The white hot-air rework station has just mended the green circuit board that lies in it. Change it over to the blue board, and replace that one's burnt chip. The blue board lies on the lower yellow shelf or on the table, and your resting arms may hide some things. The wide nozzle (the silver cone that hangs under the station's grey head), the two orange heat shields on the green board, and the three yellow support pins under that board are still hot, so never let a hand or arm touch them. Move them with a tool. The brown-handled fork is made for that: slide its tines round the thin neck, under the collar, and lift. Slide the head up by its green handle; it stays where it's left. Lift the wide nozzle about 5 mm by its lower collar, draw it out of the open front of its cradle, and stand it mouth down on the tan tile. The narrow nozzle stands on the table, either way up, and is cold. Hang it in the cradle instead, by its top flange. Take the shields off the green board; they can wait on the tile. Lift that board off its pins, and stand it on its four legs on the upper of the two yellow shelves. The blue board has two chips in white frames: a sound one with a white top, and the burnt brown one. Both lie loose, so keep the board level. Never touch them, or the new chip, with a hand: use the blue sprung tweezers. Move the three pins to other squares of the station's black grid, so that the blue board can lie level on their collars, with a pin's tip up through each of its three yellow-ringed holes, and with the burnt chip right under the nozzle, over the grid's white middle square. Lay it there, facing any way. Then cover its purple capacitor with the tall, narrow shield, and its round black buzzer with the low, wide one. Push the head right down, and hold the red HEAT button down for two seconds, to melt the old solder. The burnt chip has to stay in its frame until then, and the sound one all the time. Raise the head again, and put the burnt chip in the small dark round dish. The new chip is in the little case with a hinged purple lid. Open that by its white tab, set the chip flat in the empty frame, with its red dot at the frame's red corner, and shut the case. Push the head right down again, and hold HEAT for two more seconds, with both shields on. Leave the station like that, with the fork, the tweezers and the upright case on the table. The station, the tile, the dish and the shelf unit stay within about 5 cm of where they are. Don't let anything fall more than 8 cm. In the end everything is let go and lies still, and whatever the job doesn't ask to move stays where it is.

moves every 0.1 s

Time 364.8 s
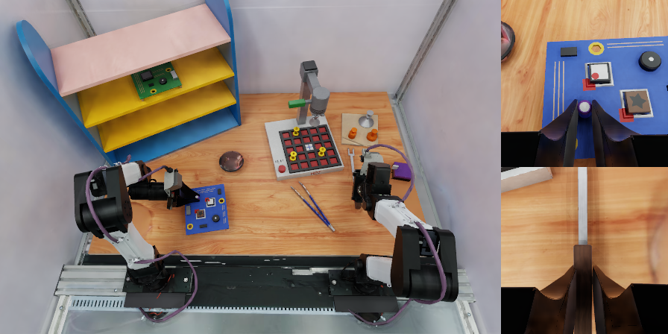C558 R583735369505571571600501491016 L451723359595529511511502401014

R506484518506502498490
R506485517506502498490
R506485517506502498490
R506485517506502498490
R506485517506502498490
R505486516506502498490
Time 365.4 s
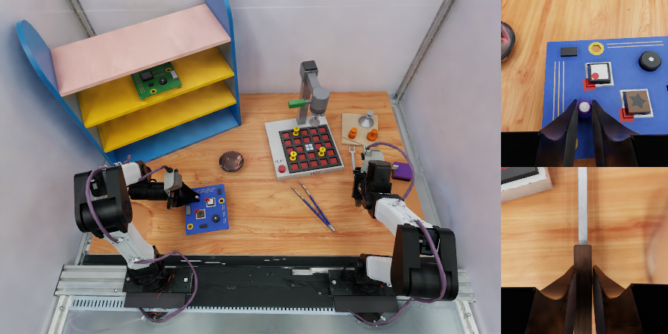C558 R584733372506569573600501490016 L451723359595529511511502401014

R504490511504501499490
R502496505
hold
R500502499
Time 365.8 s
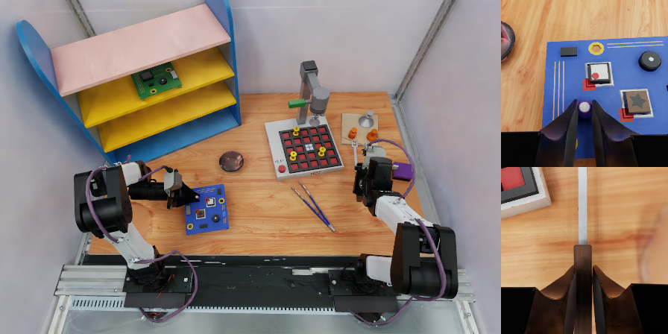C558 R585731374508566575599500489016 L451723359595529511511502401014

R499501498
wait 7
R501501503
R502501508500500500490
R502502510
R502502510
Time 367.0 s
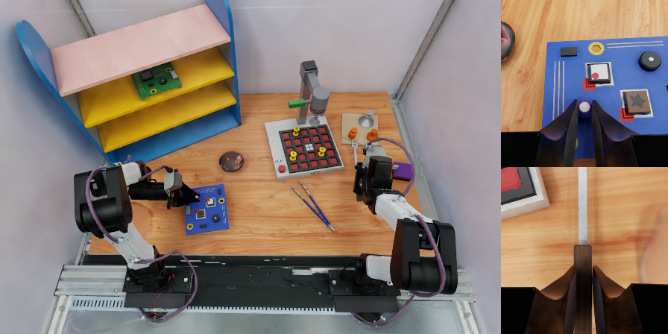C558 R585731375508567574599500489016 L451723359595529511511502401014

R501501508
R501498507
R501496507
R501497507
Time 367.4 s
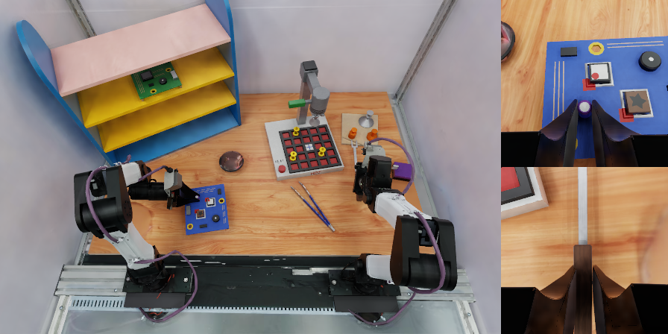C558 R585732375508568573599500489016 L451723359595529511511502401014

R501497507
R501498506
R500498503
hold
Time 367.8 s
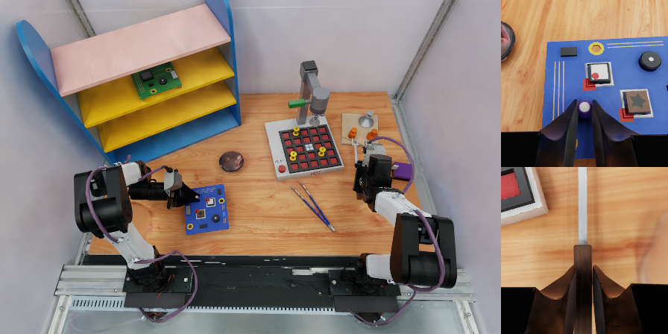C558 R585732377508566574599500489016 L451723359595529511511502401014

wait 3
R500499504 L500497502503500500490
R501499508 L500493504505499500490
R502499512 L505489512504496499490
R502501514498500500490 L509484520503493498490
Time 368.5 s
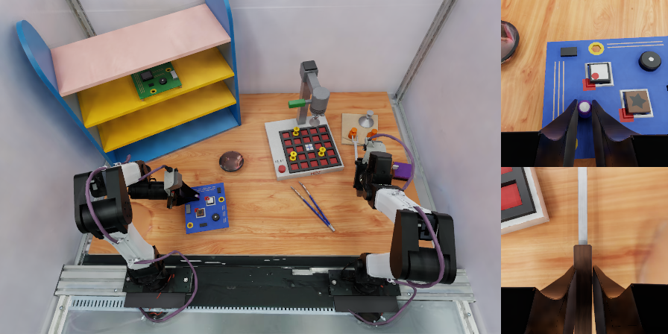C558 R586731380508566575599500489016 L451723361594530513513504401014

R502501514 L516480520502492497490
R502500514 L522479515501492496490
R501502510 L525480513500492496490
R501503507 L524480515500491496490
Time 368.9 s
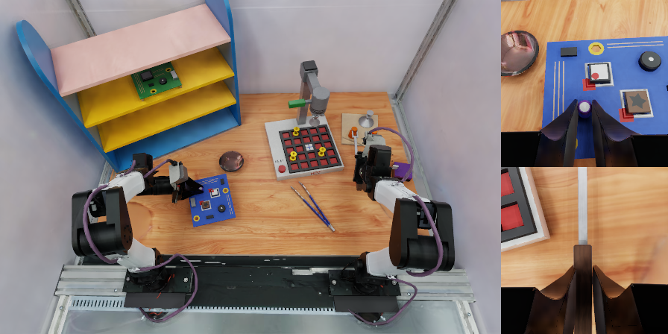C558 R586730385508566575599500489016 L456718364593530521520506402014

R500504503 L523478519500490497490
R500503500 L524478522501488498490
R500503498 L528474526501484497490
R500503498 L532471530502480497490
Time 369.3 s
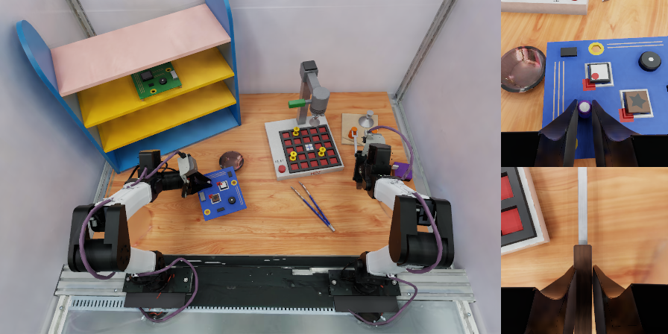C558 R586730385508566574599500489016 L463714368591529528528503404014

R499503498 L540465541503474495490
R500503498 L545459551504469494490
R500503498 L548460553505465493490
R499503498 L547461554506462492490
